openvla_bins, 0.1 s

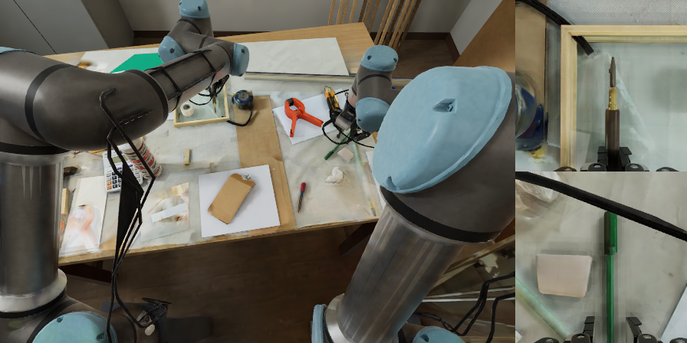R 285 -112 898, 2 47 89, -73 -60 33, 30. L -159 -283 987, 2 46 89, -99 14 -5, 12. Camera 766, -2 -46 -89

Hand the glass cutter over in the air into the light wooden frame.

128 128 128 128 128 128 0 128 129 129 128 128 128 88
